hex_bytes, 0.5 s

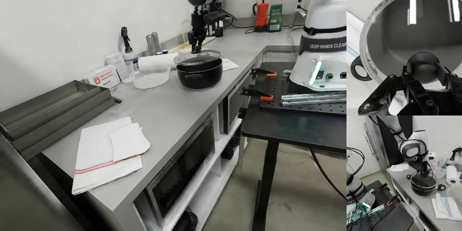R 78 258 987, -16 98 12, -66 -1 -75, 47. Camera 439, -9 54 84, 99 17 0

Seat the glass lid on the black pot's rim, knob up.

827800881800800800EB8
